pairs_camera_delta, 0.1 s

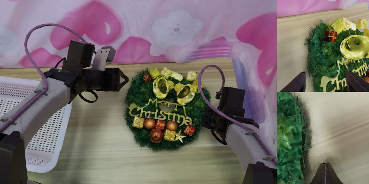R 257 90 831, 10 1 99, 94 32 -10, 0. L -62 -39 780, 60 -2 80, 80 4 -60, 49. Camera 839, 0 -36 -93

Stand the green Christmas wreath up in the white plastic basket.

R: position x=-4 y=+13 z=-9 rotation rx=-1.1 ry=-4.8 rz=-0.2 | L: position x=+16 y=-2 z=+8 rotation rx=+0.1 ry=+3.3 rz=+0.4 grip=-1
